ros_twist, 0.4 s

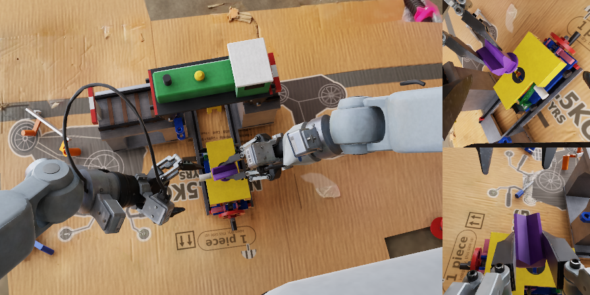R 339 1 183, 5 76 -65, 99 6 15, 26. L 316 75 194, -1 -75 -66, -61 53 -59, 101. Camera 110 65 1206, 26 -6 -96, -22 -98 0

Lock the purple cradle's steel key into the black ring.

right_twist: {linear: {x: 0.047, y: -0.013, z: -0.042}, angular: {x: 0.00, y: 0.34, z: -0.21}}
right_gripper: {position: 0.000}
left_twist: {linear: {x: 0.010, y: 0.020, z: -0.050}, angular: {x: -0.35, y: -0.09, z: 0.33}}
left_gripper: {position: 0.101}
